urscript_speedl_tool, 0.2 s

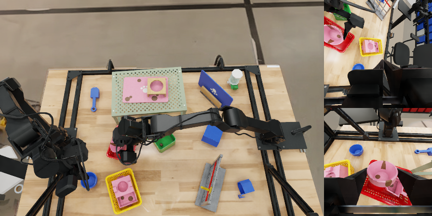R -190 906 265, -70 71 -4, -6 0 100, 68. L -263 773 114, 50 80 -32, 22 -47 -85, 0. Camera 1020, -1 90 43, 100 2 0

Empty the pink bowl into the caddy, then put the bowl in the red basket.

speedl(in_tool([-0.001, -0.001, 0.002, -0.01, 0.00, 0.00]), a=5) # right
rq_move(169) # right
speedl(in_tool([0.000, 0.000, 0.000, 0.00, 0.00, 0.00]), a=5) # left
rq_move(255) # left
